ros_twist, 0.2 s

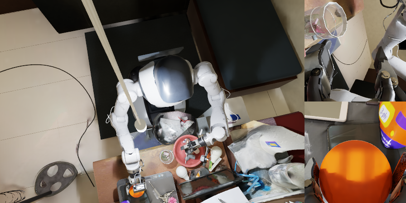R 590 -312 254, 89 -6 -44, -1 -99 11, 112. L 406 35 269, 18 -90 -39, -23 -43 87, 61. Camera 379 -169 1550, -25 5 -97, 21 98 0

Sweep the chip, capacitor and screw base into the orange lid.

right_twist: {linear: {x: -0.138, y: 0.116, z: 0.035}, angular: {x: -0.01, y: -0.02, z: 0.69}}
right_gripper: {position: 0.089}
left_twist: {linear: {x: -0.033, y: -0.163, z: -0.026}, angular: {x: -0.65, y: 0.47, z: -0.32}}
left_gripper: {position: 0.060}
